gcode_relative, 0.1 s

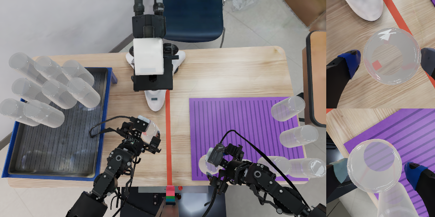R 166 -156 109, 21 38 -90, 87 -50 -1, 75. L 295 77 105, 63 -31 -72, -45 -89 0, 74. Camera 141 -13 868, 29 4 -96, 0 -100 -5

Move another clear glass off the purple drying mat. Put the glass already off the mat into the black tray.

T1 G91 G1 X-0.1 Y0.3 Z0.0 A0.0 B0.0 C0.0 S50.1
T2 G91 G1 X0.0 Y0.0 Z0.0 A0.0 B0.0 C0.0 S49.8
